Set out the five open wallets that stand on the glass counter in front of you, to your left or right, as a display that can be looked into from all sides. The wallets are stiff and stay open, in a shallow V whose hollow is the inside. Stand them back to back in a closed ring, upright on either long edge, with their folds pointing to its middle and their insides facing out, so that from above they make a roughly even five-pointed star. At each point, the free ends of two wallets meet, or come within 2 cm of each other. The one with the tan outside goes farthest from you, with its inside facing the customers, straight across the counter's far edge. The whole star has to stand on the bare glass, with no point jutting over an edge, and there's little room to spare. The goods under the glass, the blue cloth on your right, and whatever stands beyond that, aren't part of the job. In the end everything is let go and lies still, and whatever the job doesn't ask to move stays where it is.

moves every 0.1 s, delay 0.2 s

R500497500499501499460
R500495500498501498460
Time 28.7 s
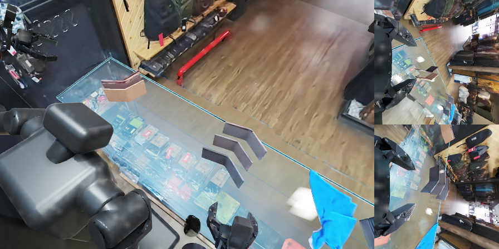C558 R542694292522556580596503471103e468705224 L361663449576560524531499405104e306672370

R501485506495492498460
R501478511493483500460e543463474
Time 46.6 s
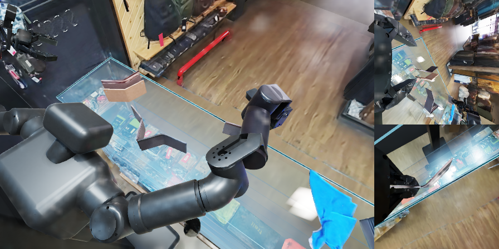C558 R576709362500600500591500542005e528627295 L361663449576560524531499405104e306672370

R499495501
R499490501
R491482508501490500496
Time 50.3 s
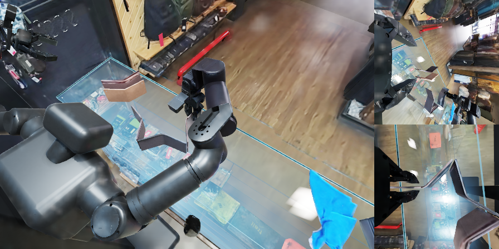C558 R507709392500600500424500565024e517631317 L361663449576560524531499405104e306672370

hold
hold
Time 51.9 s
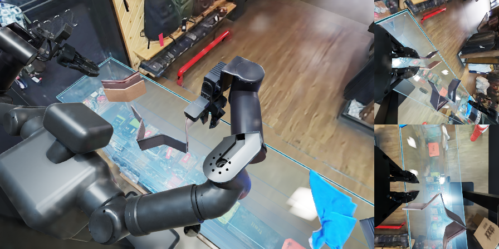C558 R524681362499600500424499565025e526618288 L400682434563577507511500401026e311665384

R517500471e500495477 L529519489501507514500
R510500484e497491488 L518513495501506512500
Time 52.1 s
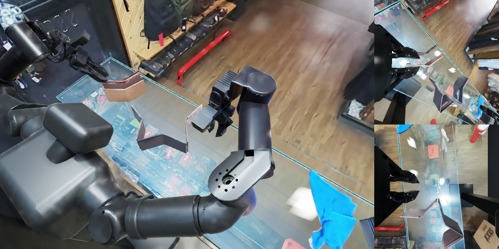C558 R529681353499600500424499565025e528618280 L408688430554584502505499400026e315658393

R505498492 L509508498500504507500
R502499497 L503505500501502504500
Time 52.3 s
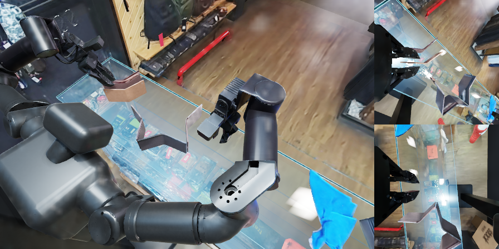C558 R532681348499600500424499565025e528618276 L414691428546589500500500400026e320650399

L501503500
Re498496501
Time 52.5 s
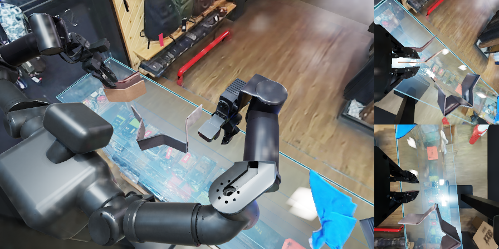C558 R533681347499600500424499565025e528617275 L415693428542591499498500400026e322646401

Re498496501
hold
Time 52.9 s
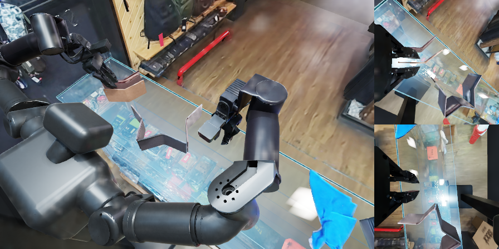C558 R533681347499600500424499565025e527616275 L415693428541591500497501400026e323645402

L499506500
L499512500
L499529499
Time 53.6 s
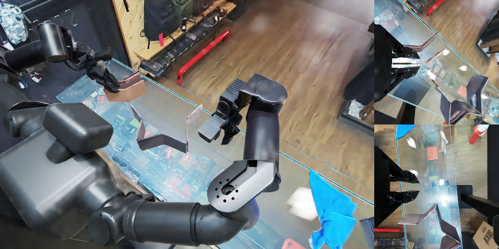C558 R533681347499600500424499565025e527616275 L415704429541591500497502400026e321650400

L499504499499500500474
L500501500500500500483
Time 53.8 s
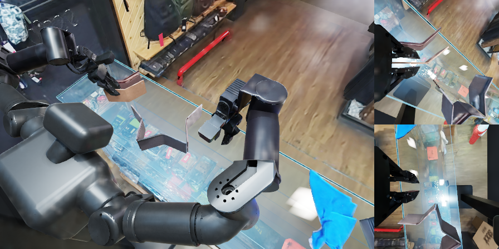C558 R533681347499600500424499565025e527616275 L415708428541591500497501400022e320651399

hold
hold
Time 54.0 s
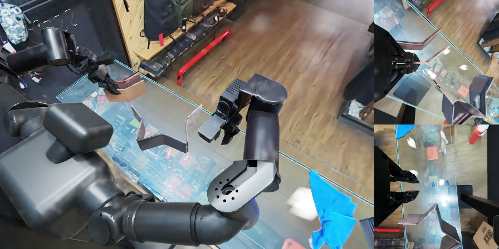C558 R533681347499600500424499565025e527616275 L415708428541591499497500400005e320652399

hold
L500495500
L501489500
L517481500500506500497
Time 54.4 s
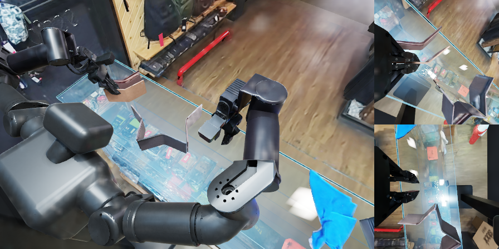C558 R533681347499600500424499565025e527616275 L415708428541591499497500400005e320652399

L533476501501511500497
L548485502501517501497
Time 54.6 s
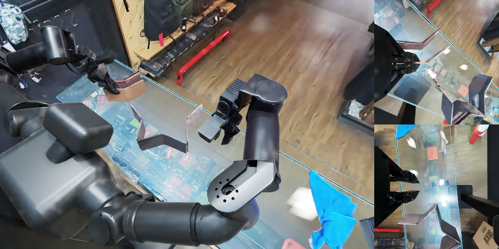C558 R533681347499600500424499565025e527616275 L416706427541591498496499400005e321649401

L559495501501521501497
L560503500500522502497
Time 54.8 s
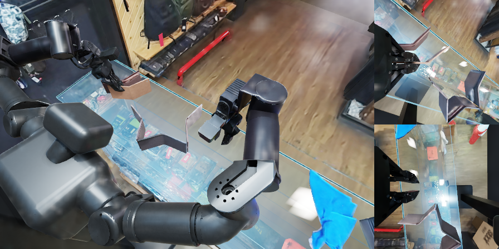C558 R533681347499600500424499565025e527616275 L425701428542591494486500401005e327641405

L561504499500523502497
L562505500500522502497
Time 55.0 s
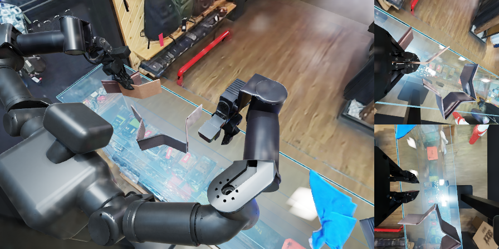C558 R533681347499600500424499565025e527616275 L438700428541591488471501404005e337632410

L564504499500522502497
L564505499500522501497
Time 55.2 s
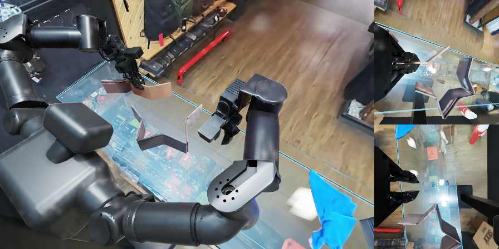C558 R533681347499600500424499565025e527616275 L450700428538591482455501411005e349626414

L565505498500522501497
L562508498500521501497
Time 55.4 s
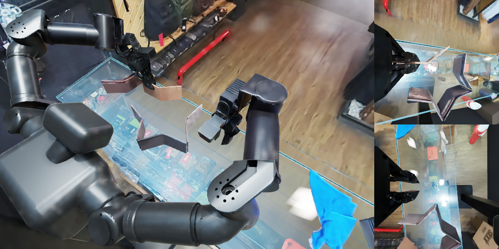C558 R533681347499600500424499565025e527616275 L463700428534591476441501419005e364624416

L561511497501520501497
L541511497500513501497
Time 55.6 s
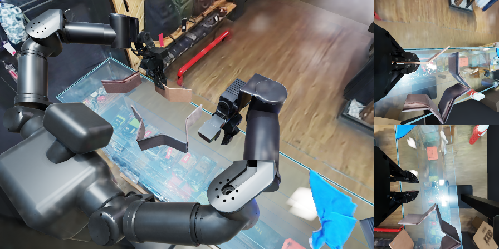C558 R533681347499600500424499565025e527616275 L476700428530591471429501429005e378625417

L524509497500508500497
L510504500500503500497
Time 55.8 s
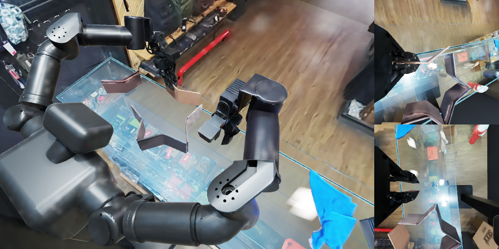C558 R533681347499600500424499565025e527616275 L487702428525591468421501439005e391628416

L504501499
hold
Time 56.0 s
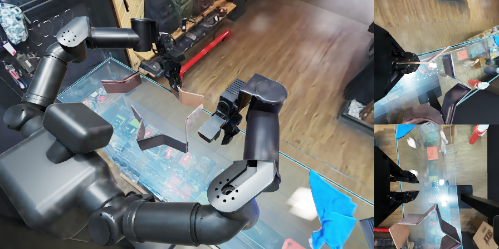C558 R533681347499600500424499565025e527616275 L490703428524591467418501443005e397630416

hold
hold
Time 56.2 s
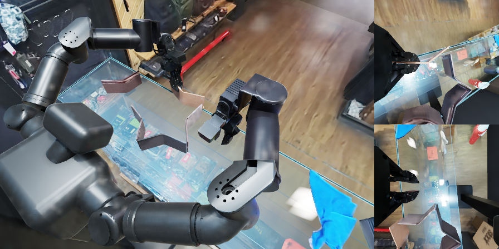C558 R533681347499600500424499565025e527616275 L491704428524591467418500443005e398631415

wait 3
L498498498
L496498495
L494500492
L491503489
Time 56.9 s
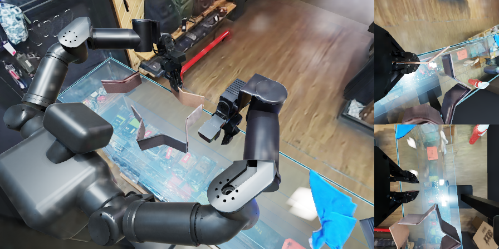C558 R533681347499600500424499565025e527616275 L490704427523591467418500443005e397631415

L491508490
L493513493
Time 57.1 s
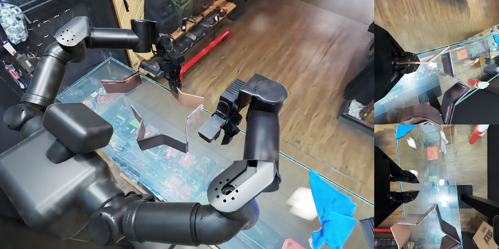C558 R533681347499600500424499565025e527616275 L489704425524591467418500443005e395630416

L496511497
L497508499
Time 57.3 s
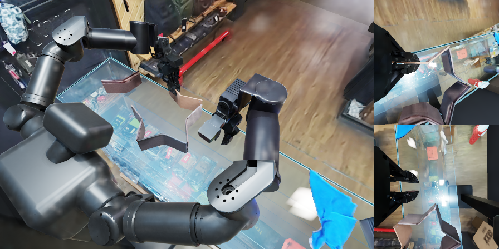C558 R533681347499600500424499565025e527616275 L488706423524591467418501443005e393630417

L499504500500500500523
L499503500500500500523
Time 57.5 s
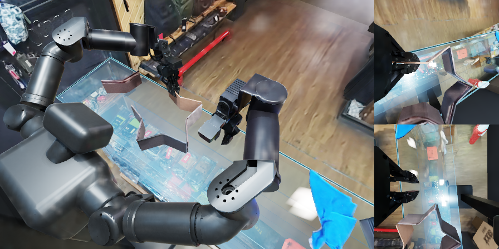C558 R533681347499600500424499565025e527616275 L487707423524591467418500443005e392630417

L500502500500500500518
L500501500500500500507
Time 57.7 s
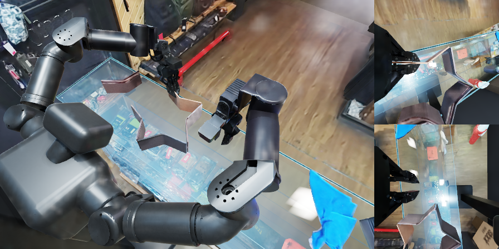C558 R533681347499600500424499565025e527616275 L487708423524591467418500443013e392631417

hold
hold
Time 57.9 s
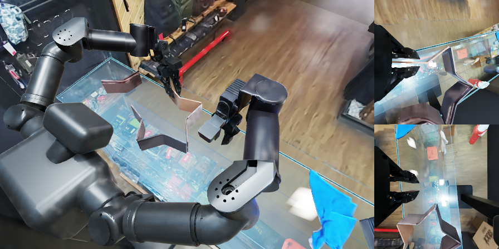C558 R533681347499600500424499565025e527616275 L487708423524591466418500443025e392631417

hold
L500492500
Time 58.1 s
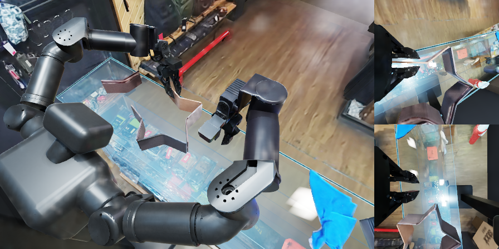C558 R533681347499600500424499565025e527616275 L487708423524591466418500443025e392631417

L500484500
L499465501500501500500
L498451502
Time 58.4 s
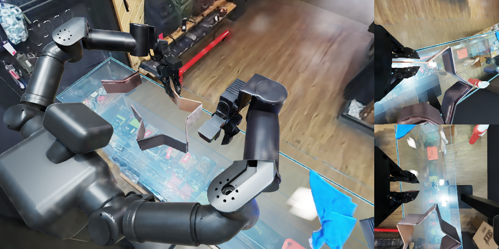C558 R533681347499600500424499565025e527616275 L487707423524591466418500443025e392630417

L485458510505511501500
L469473517509522503500
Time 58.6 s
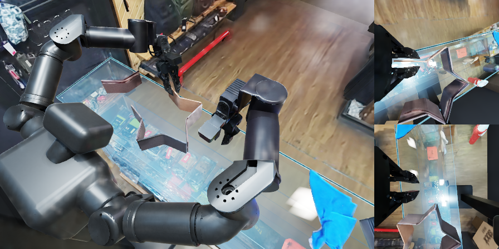C558 R533681347499600500424499565025e527616275 L486700422522591466418499443025e392627416

L452489526512530504500
L442497530514536504500
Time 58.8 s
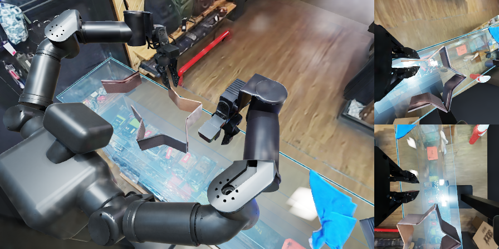C558 R533681347499600500424499565025e527616275 L482692424517593467411500454025e390625416

L439500532515537502500
L440500531515537499500
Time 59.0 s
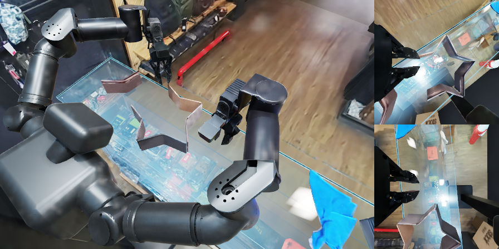C558 R533681347499600500424499565025e527616275 L471690429506596474402500478025e387625416

L439499530515537497500
L439499530514537495500e459500501
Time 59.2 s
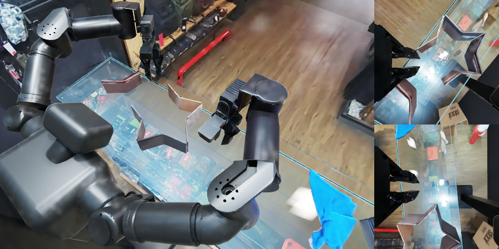C558 R533681347499600500424499565025e527616275 L459690436499599484400500507025e381626418

L442502529512536493500e459503499
L443505529512534492500
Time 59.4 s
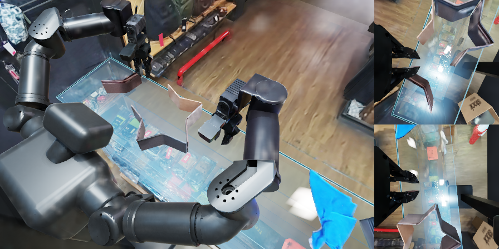C558 R533681347499600500424499565025e527616275 L446691442499600496406501535025e374627418

L461505519507521494500
L478505509503511496500
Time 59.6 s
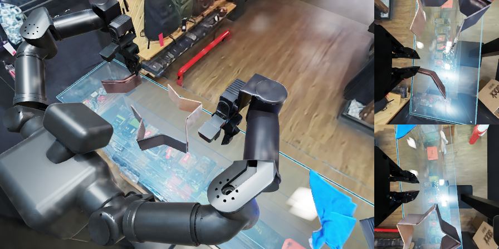C558 R533681347499600500424499565025e527616275 L434692448504600505420500560025e366628418

L492503503501505498500
L497501500
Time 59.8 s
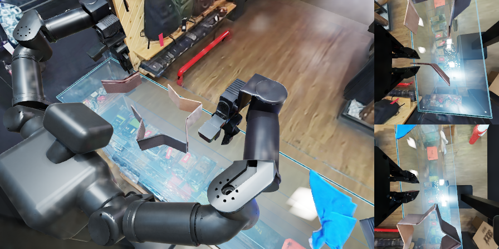C558 R533681347499600500424499565025e527616275 L427692451509599509428500570025e360630418

hold
hold
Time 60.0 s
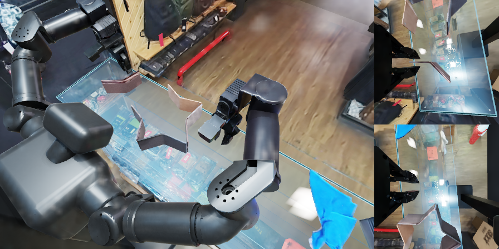C558 R533681347499600500424499565025e527616275 L426693452510599509430501571025e359631418

hold
L501507500
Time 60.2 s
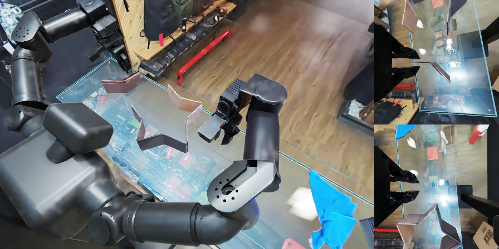C558 R533681347499600500424499565025e527616275 L426693452510599509430501571025e359631418

L502513500
L502528499
L501540499
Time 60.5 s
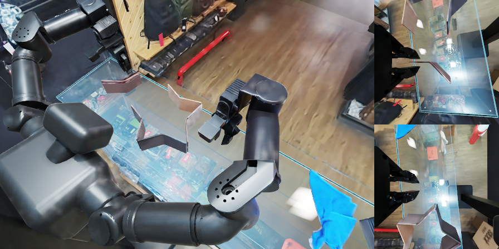C558 R533681347499600500424499565025e527616275 L426694452510599509430500572025e359632418

L499534497
L499522497
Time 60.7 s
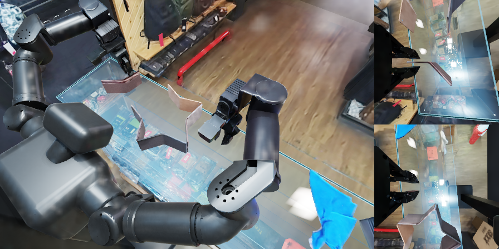C558 R533681347499600500424499565025e527616275 L427700452510599510430500571025e359635419

L501510499500499500475
L500504499500499500475
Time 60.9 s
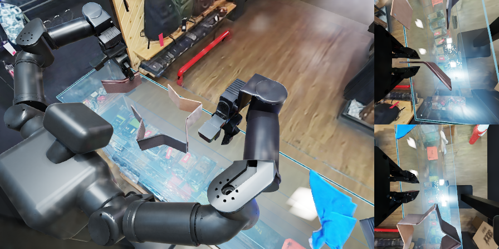C558 R533681347499600500424499565025e527616275 L427706452510599509430500572025e358638419

L500501499500500500483
hold
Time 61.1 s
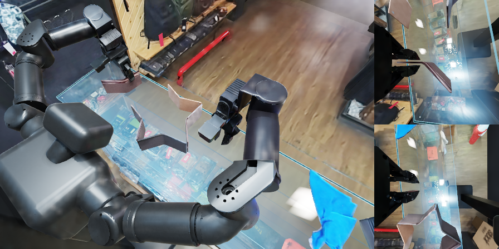C558 R533681347499600500424499565025e527616275 L427708452510599509430500571011e358639419

hold
hold
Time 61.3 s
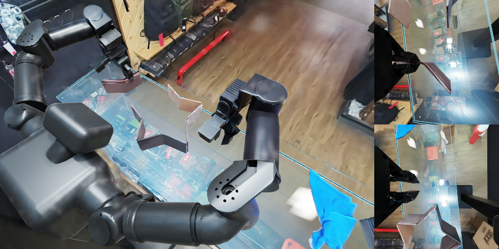C558 R533681347499600500424499565025e527616275 L427708452510599509430500571005e358639419

L500496500
L501490500
L511482494
L521477489
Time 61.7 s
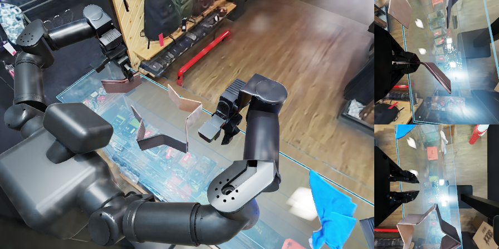C558 R533681347499600500424499565025e527616275 L427707451510599509430501571005e358638419

L537484479
L547492473
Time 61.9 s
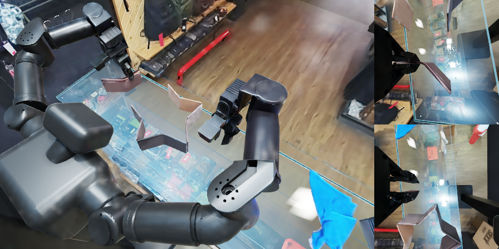C558 R533681347499600500424499565025e527616275 L429704450510599508429501571005e359637419

L551498468501495500496
L550500468501489500496
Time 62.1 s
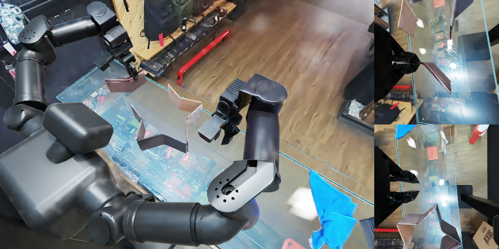C558 R533681347499600500424499565025e527616275 L438701445510599509429501570005e363634419

L546504469500486501496
L544507471500483501496
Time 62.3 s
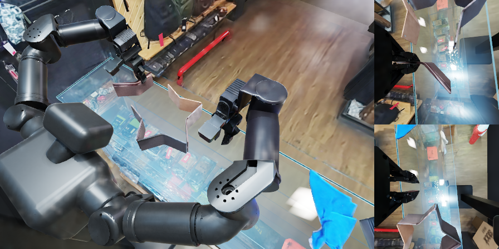C558 R533681347499600500424499565025e527616275 L448701439510599510424501565005e369633420

L529507480500489501496
L514505487500496501496
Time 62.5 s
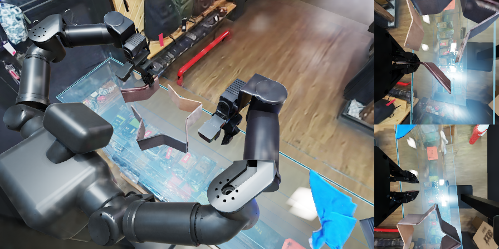C558 R533681347499600500424499565025e527616275 L458701434508599511417501555005e374632420

L505502496
L502501498
